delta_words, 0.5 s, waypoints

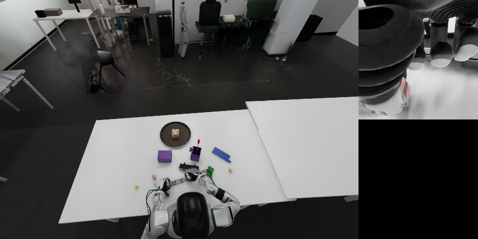R 36 1041 332, -44 87 -23, 46 0 -89, 18, tips -6 -84 129, -7 -115 130, 4 -79 86, 19 -84 84, 33 -87 74. L -84 1045 298, 55 81 20, -29 -3 96, 18, tips -10 82 132, -13 113 133, -1 79 85, 14 83 83, 28 83 77. Camera 1062, -1 77 64, 100 2 0

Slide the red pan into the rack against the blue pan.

R left 2 near 3 tipaway 0 close 18t500500500i500500500m500500500r500500500 L close 18t500500500i500499500
